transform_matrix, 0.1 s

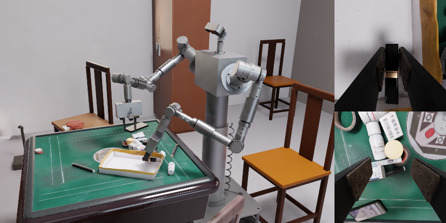R 496 -56 113, -1 5 -100, 100 0 -1, 54. L 475 205 47, 34 -26 -90, -59 -81 1, 17. Camera 902 1674 862, -33 -88 -34, -94 35 0
right matrix: -0.003 1.000 -0.008 0.496 0.999 0.003 0.048 -0.056 0.048 -0.008 -0.999 0.113; gripper: 0.054
left matrix: 0.734 -0.588 0.340 0.475 -0.528 -0.809 -0.257 0.205 0.426 0.009 -0.905 0.047; gripper: 0.017

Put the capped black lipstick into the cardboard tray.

right matrix: -0.001 1.000 -0.007 0.501 1.000 0.001 0.003 -0.038 0.003 -0.007 -1.000 0.112; gripper: 0.053
left matrix: 0.735 -0.589 0.336 0.474 -0.532 -0.808 -0.254 0.205 0.422 0.008 -0.907 0.033; gripper: 0.011
